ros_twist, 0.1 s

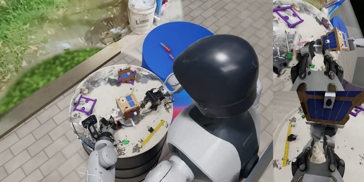R 361 -36 38, 18 92 -35, 98 -19 1, 32. L 407 153 143, 62 -66 -43, -36 -73 58, 23. Camera -13 398 1192, 36 -37 -86, -72 -70 0

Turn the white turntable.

right_twist: {linear: {x: -0.071, y: 0.033, z: -0.001}, angular: {x: 0.03, y: -0.03, z: -0.11}}
right_gripper: {position: 0.032}
left_twist: {linear: {x: 0.000, y: 0.000, z: 0.000}, angular: {x: 0.00, y: 0.00, z: 0.00}}
left_gripper: {position: 0.024}
